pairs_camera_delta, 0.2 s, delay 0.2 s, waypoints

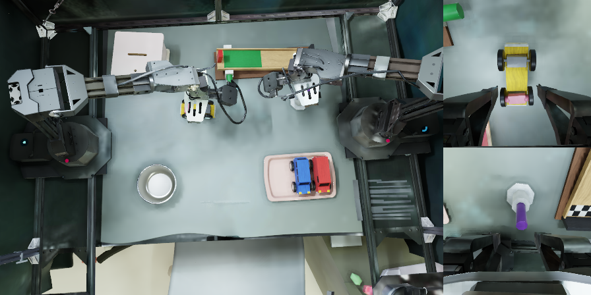R 262 -171 941, 33 14 93, -10 -98 18, 45. L -76 -128 979, 1 17 98, -5 98 -17, 51. Camera 1029, 0 -18 -98

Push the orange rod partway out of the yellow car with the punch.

R: position x=-2 y=-6 z=+10 rotation rx=+0.6 ry=+0.9 rz=+1.9 grip=-1 | L: position x=+0 y=+0 z=+0 rotation rx=-0.1 ry=+0.2 rz=+0.0 grip=+1
